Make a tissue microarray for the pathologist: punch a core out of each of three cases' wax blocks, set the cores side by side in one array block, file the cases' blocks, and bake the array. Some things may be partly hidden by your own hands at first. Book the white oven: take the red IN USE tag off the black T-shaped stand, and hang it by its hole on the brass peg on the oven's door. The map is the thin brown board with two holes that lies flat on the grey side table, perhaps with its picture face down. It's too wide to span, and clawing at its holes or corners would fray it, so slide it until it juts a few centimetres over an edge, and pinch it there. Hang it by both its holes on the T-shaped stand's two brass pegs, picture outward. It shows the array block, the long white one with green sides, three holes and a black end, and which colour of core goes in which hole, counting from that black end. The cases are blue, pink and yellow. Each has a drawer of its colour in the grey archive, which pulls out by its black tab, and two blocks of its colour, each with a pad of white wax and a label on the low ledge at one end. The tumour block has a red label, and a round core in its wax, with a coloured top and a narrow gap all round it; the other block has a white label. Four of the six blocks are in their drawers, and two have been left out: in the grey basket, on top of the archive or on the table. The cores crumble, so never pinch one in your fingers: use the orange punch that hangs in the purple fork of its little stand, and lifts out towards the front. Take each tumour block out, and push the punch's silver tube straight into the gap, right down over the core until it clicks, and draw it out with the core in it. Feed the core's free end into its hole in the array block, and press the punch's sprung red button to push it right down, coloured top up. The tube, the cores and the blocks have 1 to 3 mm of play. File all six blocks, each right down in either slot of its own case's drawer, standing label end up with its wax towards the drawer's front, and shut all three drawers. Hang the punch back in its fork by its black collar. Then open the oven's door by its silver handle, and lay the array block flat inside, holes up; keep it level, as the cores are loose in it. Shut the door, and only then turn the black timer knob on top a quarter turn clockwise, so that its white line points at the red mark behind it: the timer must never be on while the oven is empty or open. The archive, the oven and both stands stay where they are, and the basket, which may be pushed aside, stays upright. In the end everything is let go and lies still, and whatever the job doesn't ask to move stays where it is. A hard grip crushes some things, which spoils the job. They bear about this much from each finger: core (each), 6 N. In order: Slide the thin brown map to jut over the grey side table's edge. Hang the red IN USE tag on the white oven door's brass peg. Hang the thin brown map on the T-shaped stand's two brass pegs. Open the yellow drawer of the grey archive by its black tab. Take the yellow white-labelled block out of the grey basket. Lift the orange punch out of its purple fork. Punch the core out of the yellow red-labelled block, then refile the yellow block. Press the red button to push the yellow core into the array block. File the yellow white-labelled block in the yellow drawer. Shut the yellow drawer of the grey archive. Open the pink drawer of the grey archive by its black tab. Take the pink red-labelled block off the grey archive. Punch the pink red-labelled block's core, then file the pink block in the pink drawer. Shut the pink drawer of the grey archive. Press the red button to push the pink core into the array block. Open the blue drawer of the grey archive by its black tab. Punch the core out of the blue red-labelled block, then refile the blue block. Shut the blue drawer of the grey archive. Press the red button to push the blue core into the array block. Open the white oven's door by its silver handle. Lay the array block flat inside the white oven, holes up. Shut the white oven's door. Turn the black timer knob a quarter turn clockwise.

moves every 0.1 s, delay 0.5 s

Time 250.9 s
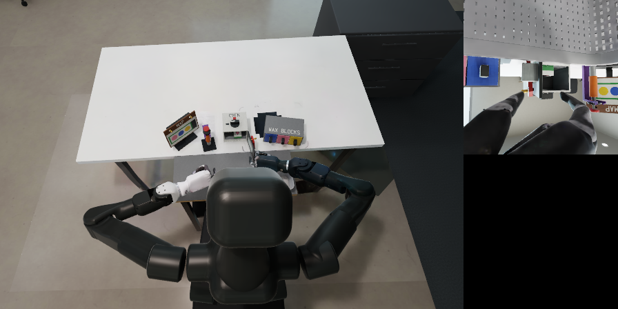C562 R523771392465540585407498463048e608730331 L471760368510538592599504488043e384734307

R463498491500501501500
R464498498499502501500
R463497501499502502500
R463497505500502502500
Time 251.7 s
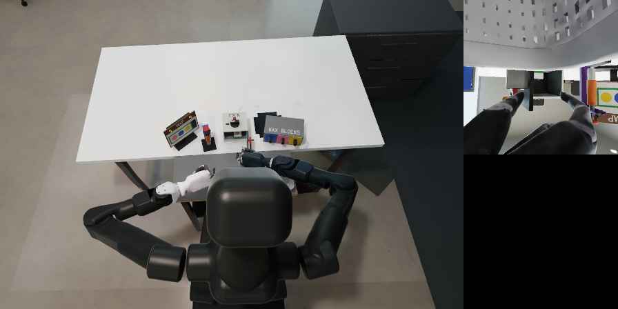C562 R508773397472541587405500470048e596735338 L471760368510538592599504488043e384734307

R470496519500502502500
R475496520499502502500
R479496519499502502500
R484496515
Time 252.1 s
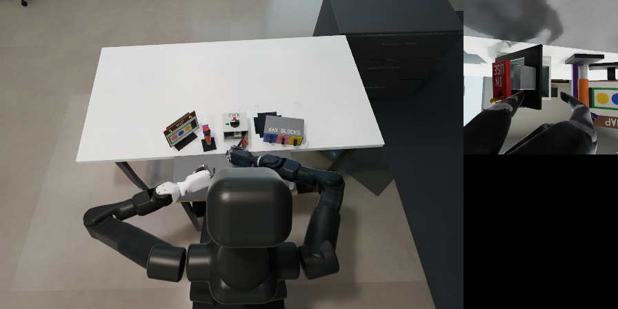C562 R497774401476541588403499474048e586737342 L471760368510538592599504488043e384734307

R487496512500501502500
R490496511
R492497509500501501500
R494497507
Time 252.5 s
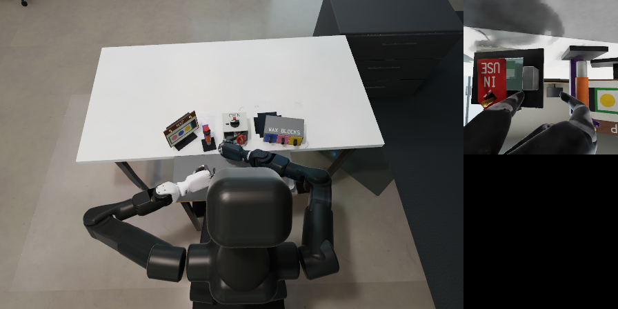C562 R489774409480541589402499479048e575738346 L471760368510538592599504488043e384734307

R495496506
R496496506500501502500
R496496505
R497497505
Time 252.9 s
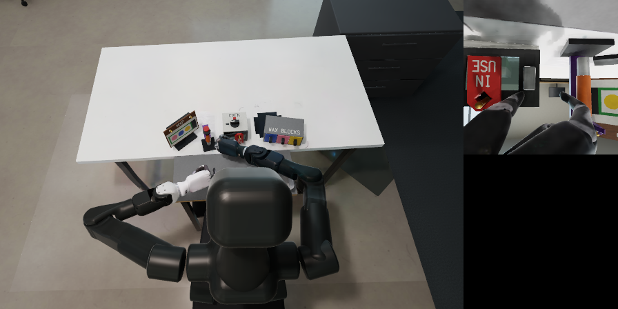C562 R486774414482541590402499481048e569738347 L471760368510538592599504488043e384734307

R497497506
R498497504
R499497503
R499497502
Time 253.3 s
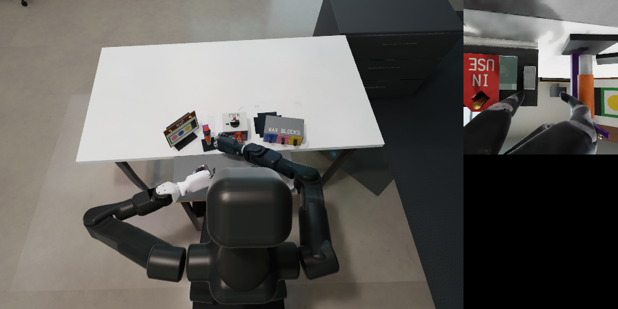C562 R485774416483540590402499482048e566737348 L471760368510538592599504488043e384734307

R500497502
R500497502
R500497502
R500497502
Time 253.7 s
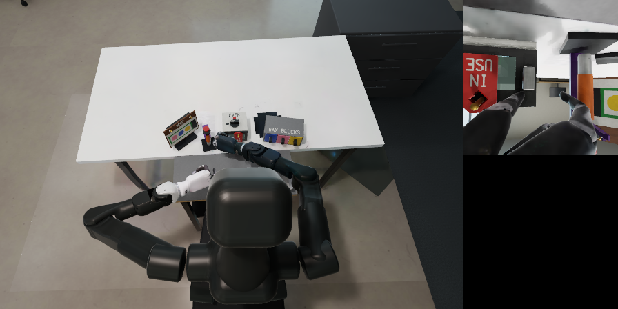C562 R484774417483541590402499481047e564737348 L471760368510538592599504488043e384734307

R500497501
R502488493
R503480485
R509475486498501501500
R515477491496503500500
R518480498491507503500
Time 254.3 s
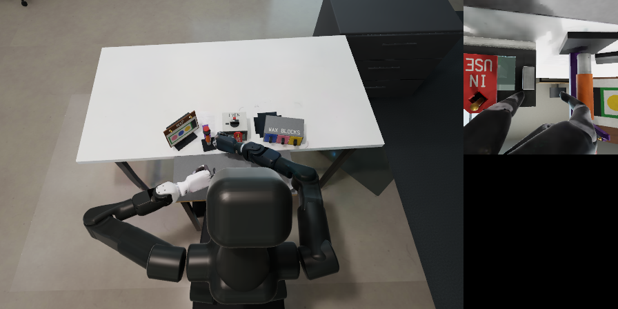C562 R484774417482541590402498482047e565737348 L471760368510538592599504488043e384734307

R517484499486510506500
R517489501481514508538
R517492501478515510538e507489502
R515494502477516510520e504488503
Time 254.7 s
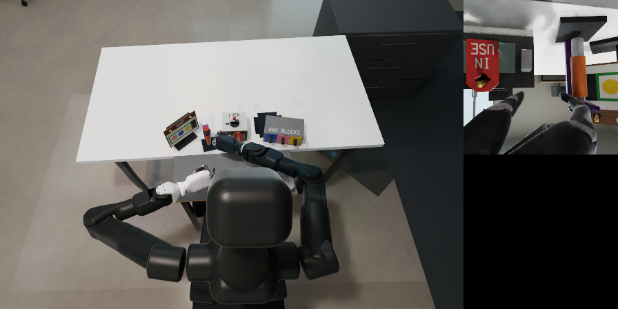C562 R485766414484542589401495484047e569735348 L471760368510538592599504488043e384734307

R515492506479517510500
R513492507479517511500
R513496507478517511500
R512500506477517511500
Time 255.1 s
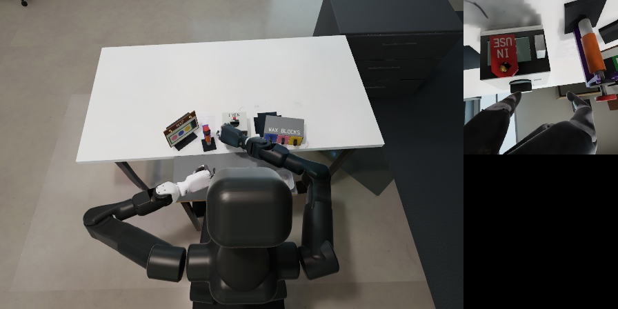C562 R492759415493561579402483504068e574732349 L471760368510538592599504488043e384734307

R509501506477517511500
R508502506477516511500
R508502506477516511500
R508503507477517511500
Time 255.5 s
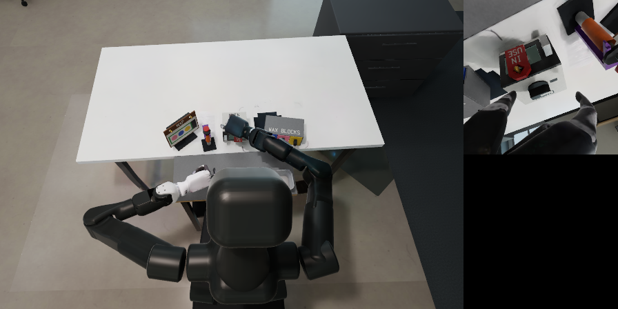C562 R498756417498583556410474535078e574729350 L471760368510538592599504488043e384734307

R507505508477517511500
R505507508478516511500
R504508509479516510500
R501510509482513509500
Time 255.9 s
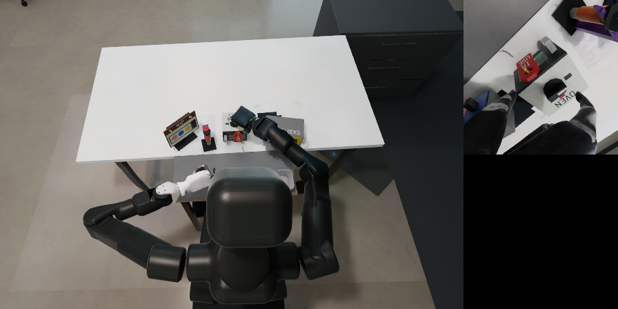C562 R503757420494596527427478564078e570727351 L471760368510538592599504488043e384734307

R497510508485510508500
R495517503492504503500
R494522500
R494516497
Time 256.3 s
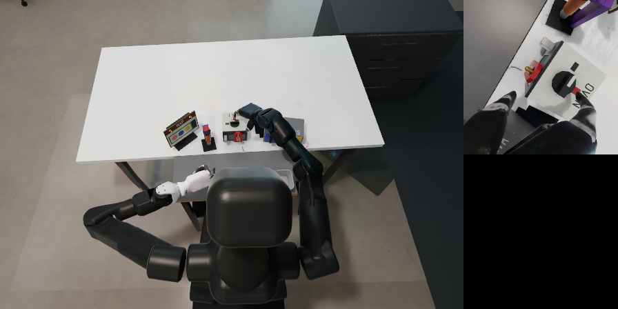C562 R508759424482598498448492585078e564724352 L471760368510538592599504488043e384734307

R497510497
R500505498
R500503499
R501503499
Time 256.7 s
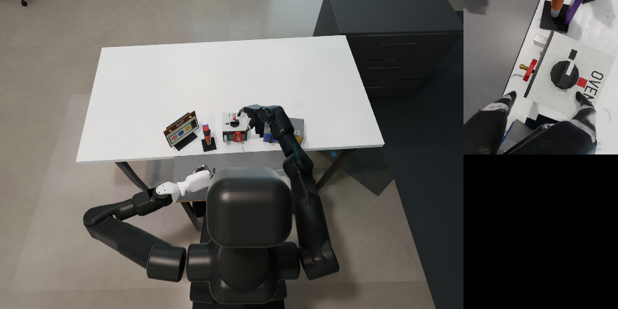C562 R509764427472595484461504592078e555721353 L471760368510538592599504488043e384734307

R501503499
R500503499
R500502499
hold
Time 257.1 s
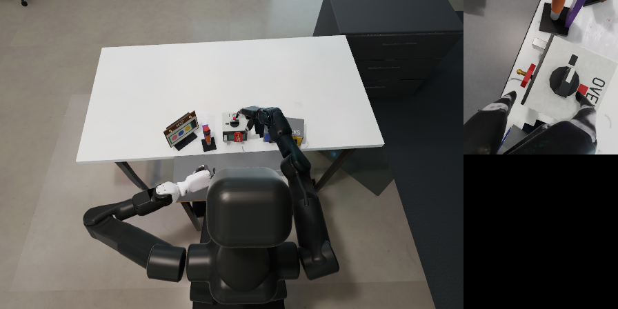C562 R508766427471594484460503591078e554721353 L471760368510538592599504488043e384734307

hold
hold
hold
R501501498
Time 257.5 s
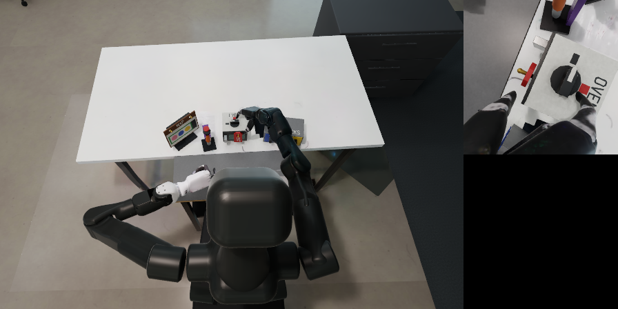C562 R508766426472595484459504591078e554722353 L471760368510538592599504488043e384734307

R502502495
R503503494
R505504494
R505503495499502499500
R504501495499503499500
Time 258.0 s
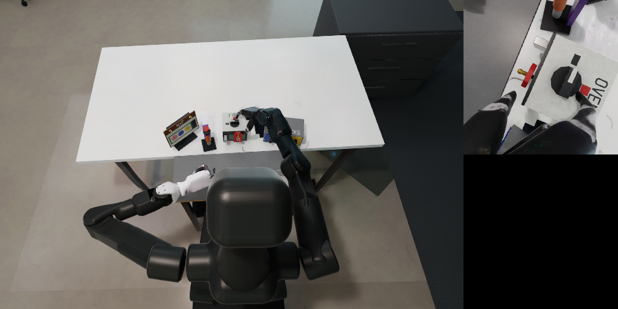C562 R508766426473595484459503591078e554722353 L471760368510538592599504488043e384734307

R504502494499503499500
R503502493499503500500
R502502492
R501503492499502500500
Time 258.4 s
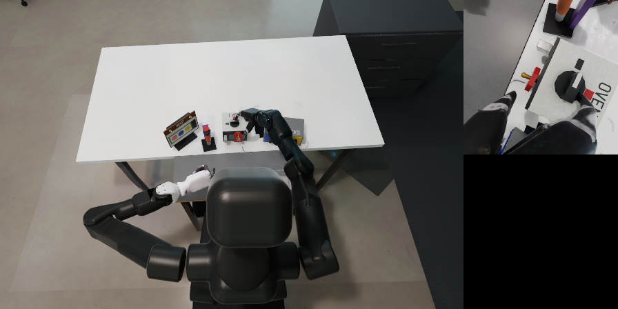C562 R507767424472595485459503591078e558725352 L471760368510538592599504488043e384734307

R499503492499502500500
R499502492499503500500
R497502492
R496502492499502500500
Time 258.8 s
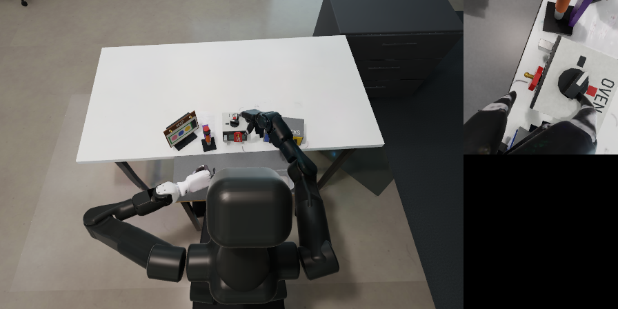C562 R508766423472595486463503593079e561728351 L471760368510538592599504488043e384734307

R495502492499502500500
R493502491499502501500e496513496
R492502492e494514496
R488504491498501502500
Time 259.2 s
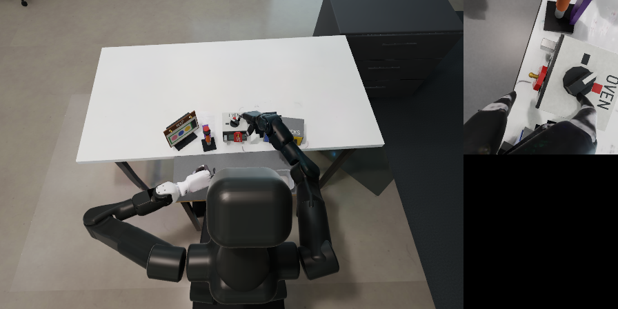C562 R509766421472595487467503595079e564730351 L471760368510538592599504488043e384734307

R490504492
R492502494
R493502495
R493501495
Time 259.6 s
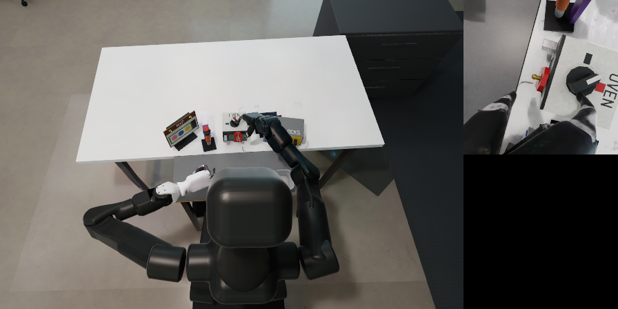C562 R509766420473596489471502596079e564733350 L471760368510538592599504488043e384734307

R493501495
R493501495
R495500496
R496500498
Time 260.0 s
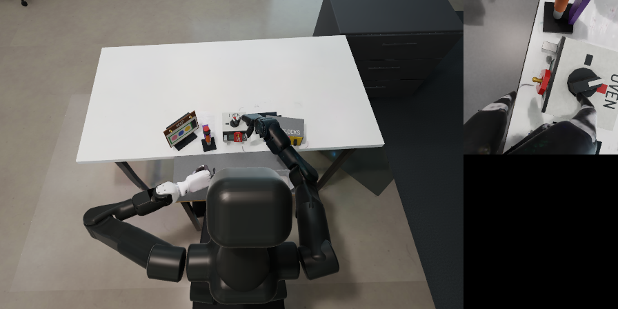C562 R508767419472595490474503596079e563735349 L471760368510538592599504488043e384734307

R497499498
R497499499
hold
hold
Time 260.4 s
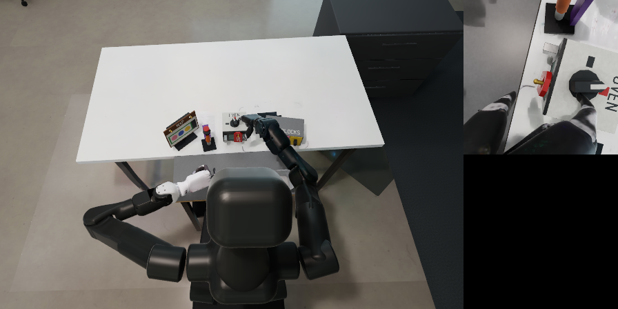C562 R508767418472595489473503596079e563735349 L471760368510538592599504488043e384734307

hold
R503498501
R507497501500499501500
R506484501
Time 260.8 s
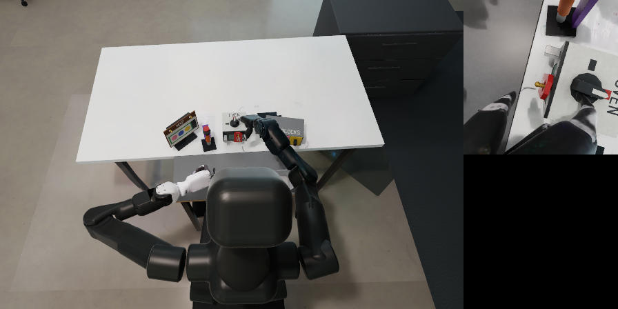C562 R507767418471595488473504596079e563735349 L471760368510538592599504488043e384734307

R506471502
R511469500506501503500e511503498
R516471497512501506500e520518490
R521485490515501512500
R529500487515501516500
R536504485516502521500
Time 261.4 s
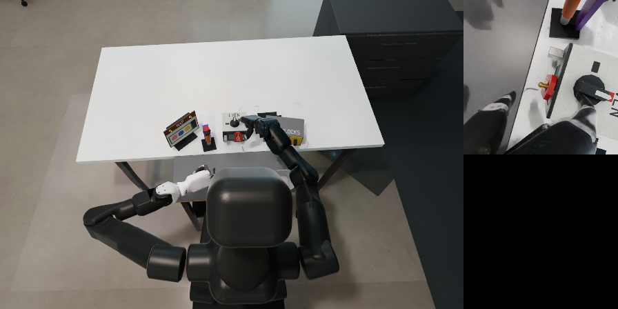C562 R507766416471594485470506595079e564735349 L471760368510538592599504488043e384734307

R537508481516501524500e524562449
R538512477512502527500e516561443
R537518474506503530500
R537520468497504530500
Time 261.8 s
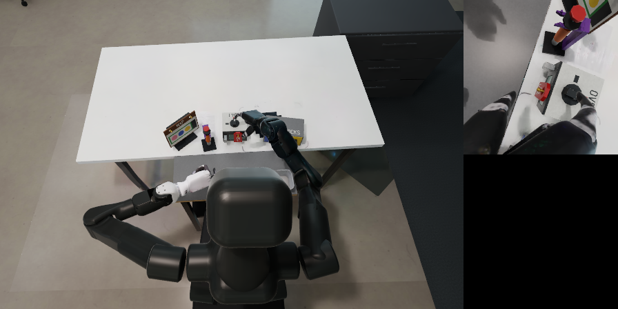C562 R506751413457590501466483593079e569741345 L471760368510538592599504488043e384734307

R542519466491505530500
R543518464485510526500
R543520464480515523500
R536517466482518517500
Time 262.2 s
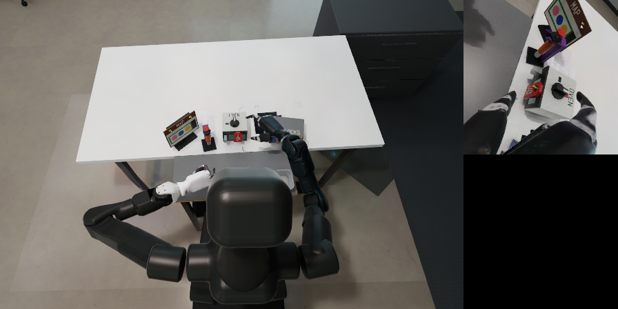C562 R517745407426565519478451584079e578761328 L471760368510538592599504488044e384734307

R531516469485519513500
R527511472490516508500
R526509476493513504500
R518508486495508501500e471509486
